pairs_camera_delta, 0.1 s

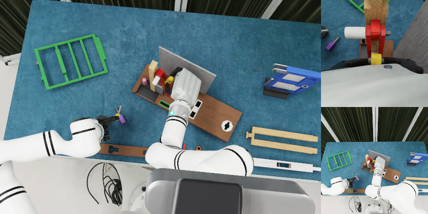R 25 -83 966, -58 -16 80, 47 -86 17, 11, tips -9 85 130, -8 121 136, -15 90 84, -33 89 79, -52 94 76. L -148 39 1024, 73 -34 60, -57 19 80, 14, tips -7 74 133, -5 113 140, 6 84 87, 23 85 82, 42 91 79. Camera 1118, 0 -21 -98

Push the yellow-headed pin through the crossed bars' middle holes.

R: position x=+0 y=+0 z=+0 rotation rx=+0.0 ry=+0.0 rz=+0.0 grip=-11 thumb thumb_x=+0 thumb_y=-1 thumb_z=+0 index index_x=+0 index_y=+0 index_z=+0 middle middle_x=+0 middle_y=+0 middle_z=+0 ring ring_x=+0 ring_y=+0 ring_z=+0 | L: position x=+29 y=-13 z=-5 rotation rx=+0.5 ry=+6.3 rz=+0.7 grip=-14 thumb thumb_x=+0 thumb_y=+0 thumb_z=+0 index index_x=+0 index_y=+0 index_z=+0
